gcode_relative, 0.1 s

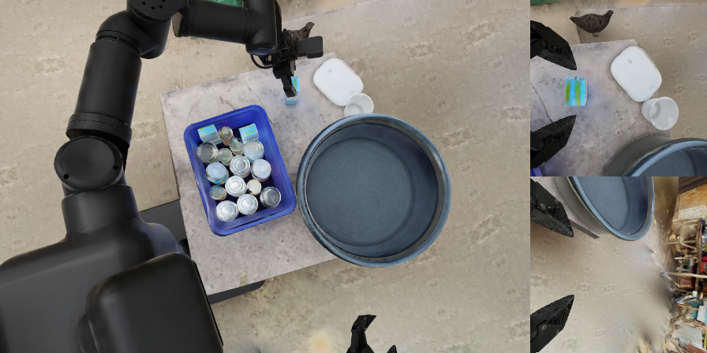R 482 -348 205, 78 19 -59, 25 -97 1, 94. L 477 474 149, 32 -10 -94, -29 -96 0, 79. Camera 239 81 1113, 4 11 -99, 95 -30 1

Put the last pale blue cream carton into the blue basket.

T1 G91 G1 X0.0 Y0.0 Z0.0 A0.0 B0.0 C0.0 S94.6
T2 G91 G1 X0.7 Y0.8 Z-4.5 A0.0 B0.0 C0.0 S78.4
